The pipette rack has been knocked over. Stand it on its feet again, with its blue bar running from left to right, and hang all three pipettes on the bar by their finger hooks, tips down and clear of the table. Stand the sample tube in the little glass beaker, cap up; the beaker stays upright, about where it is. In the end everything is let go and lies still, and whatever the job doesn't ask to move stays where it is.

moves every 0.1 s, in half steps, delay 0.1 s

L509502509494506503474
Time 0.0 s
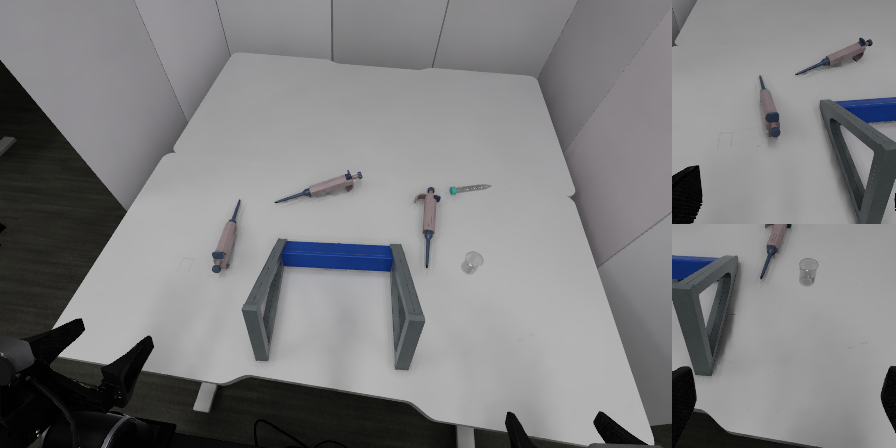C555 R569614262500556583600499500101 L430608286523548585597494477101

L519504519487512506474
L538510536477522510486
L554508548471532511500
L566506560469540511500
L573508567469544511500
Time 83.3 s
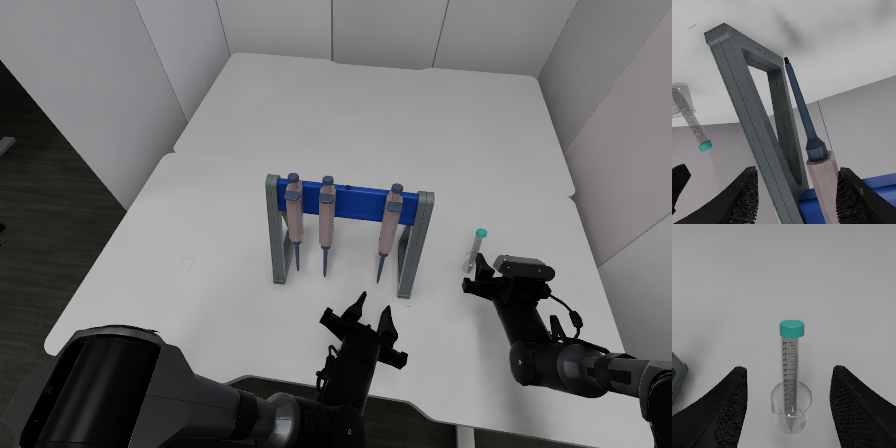C555 R579641332507534594600502491045 L520637307531537587414472543041

R504496497
R504496497
R504496497
R504496499
hold
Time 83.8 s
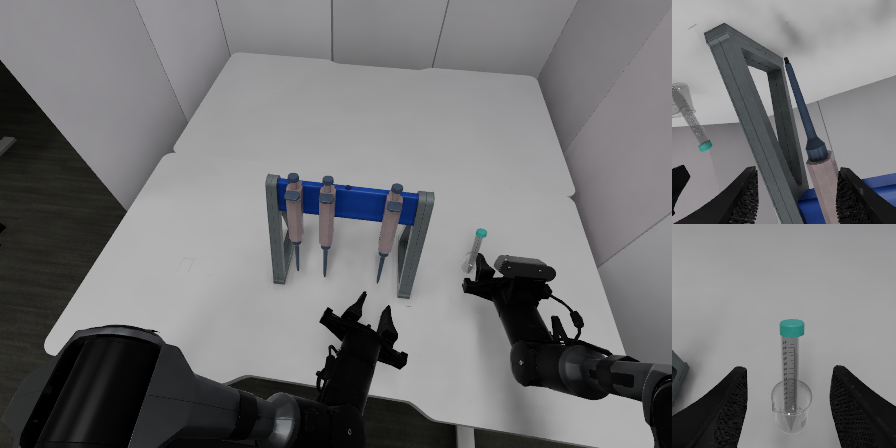C555 R579640332507534594600502491045 L520637307531537587414472543041

hold
hold
hold
hold
hold
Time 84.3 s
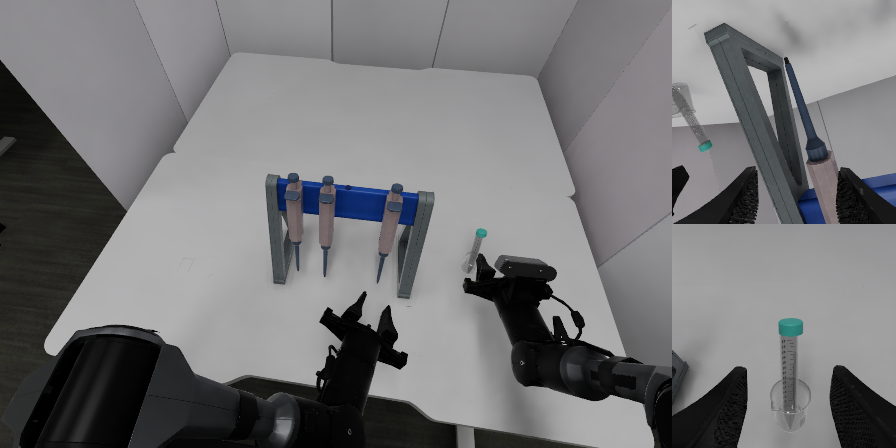C555 R579640332508535594600502491045 L520637307531537587414472543041

hold
hold
hold
hold
hold
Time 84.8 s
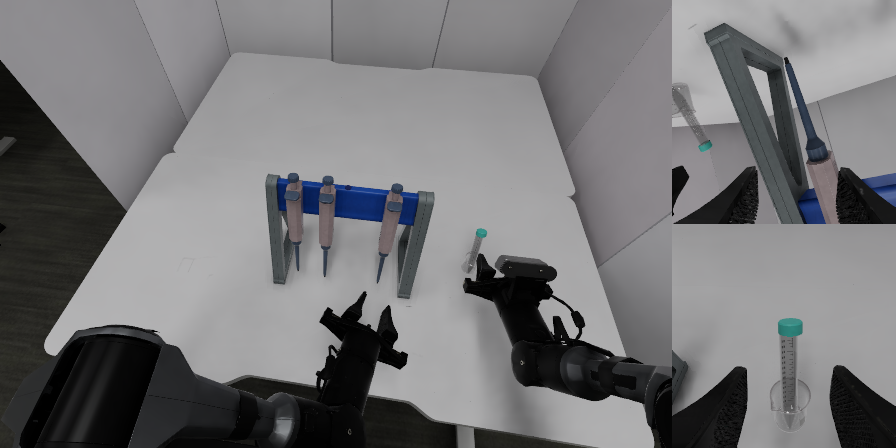C555 R579640332508535594600502491045 L520637307531537587414472543041

hold
hold
hold
hold
hold
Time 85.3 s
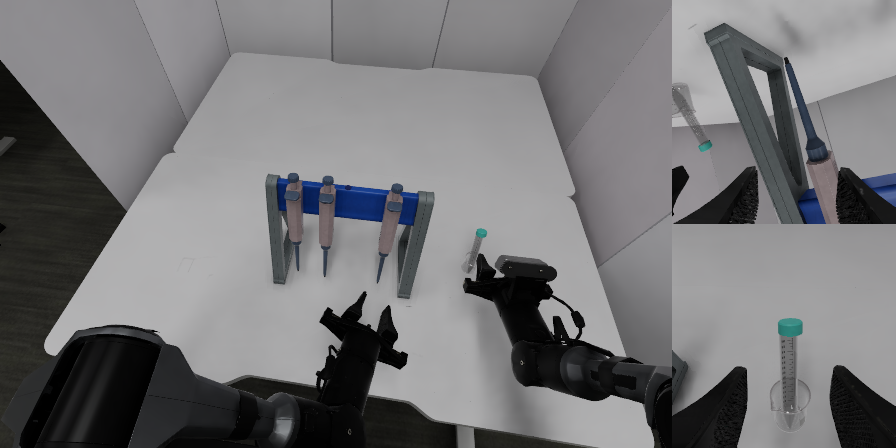C555 R579640332508535594600502491045 L520637307531537587414472543041

done
